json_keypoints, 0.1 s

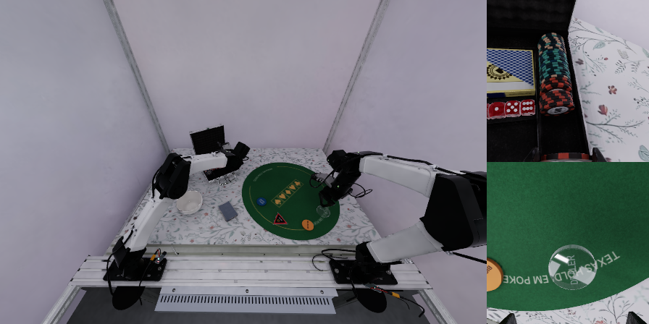R 239 -360 91, 6 4 -100, 51 -86 -1, 79. L 524 89 79, 78 19 -59, 37 -91 20, 37. Camera -162 2 651, 77 2 -64, 1 -100 -1
{"right": {"points": [232.3, -365.5, 210.9, 213.8, -317.8, 91.6, 264.4, -402.7, 90.8]}, "left": {"points": [430.3, 66.5, 150.1, 535.0, 63.5, 84.9, 513.8, 115.4, 73.6]}}

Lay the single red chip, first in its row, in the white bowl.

{"right": {"points": [232.2, -365.5, 210.8, 213.4, -317.4, 91.5, 264.4, -403.2, 90.7]}, "left": {"points": [432.0, 67.7, 162.1, 537.8, 70.9, 100.1, 518.2, 116.2, 89.5]}}
